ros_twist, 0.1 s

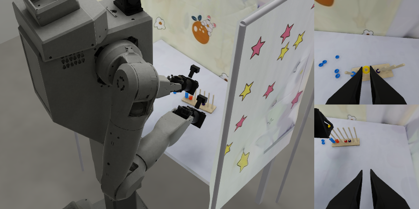R 437 -15 148, 69 26 -67, 35 -94 -1, 19. L 567 205 123, 77 24 -59, 30 -96 0, 18. Base. Camera -471 -1095 1563, 38 62 -69, 85 -53 0

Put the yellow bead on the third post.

right_twist: {linear: {x: 0.000, y: 0.000, z: 0.000}, angular: {x: 0.00, y: 0.00, z: 0.00}}
right_gripper: {position: 0.020}
left_twist: {linear: {x: 0.000, y: 0.000, z: -0.075}, angular: {x: 0.00, y: 0.00, z: 0.00}}
left_gripper: {position: 0.016}
cmd_vel: {linear: {x: 0.000, y: 0.000}, angular: {z: 0.00}}
